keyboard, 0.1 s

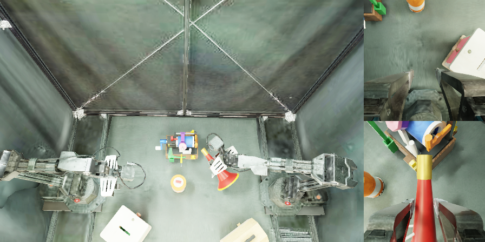R 147 1108 353, -42 85 30, 71 11 69, 28. L -239 1008 234, 30 95 0, 0 0 -100, 32. Camera 1245, 1 89 45, 100 -1 0

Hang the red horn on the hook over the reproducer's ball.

R> a7 r1 s3 k2 e2 j3 x28 L> x1
